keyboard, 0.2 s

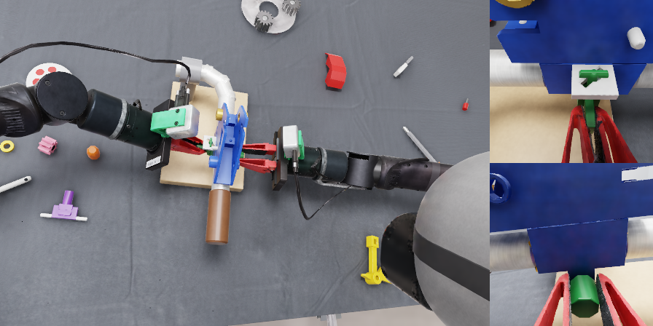R 137 606 232, -100 4 6, 6 10 99, 17. L 60 593 236, 87 49 -3, -4 1 -100, 6. Camera 700, 22 92 33, 97 -24 0

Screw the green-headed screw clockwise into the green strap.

R> w1 k19 j1 x17 L> x6
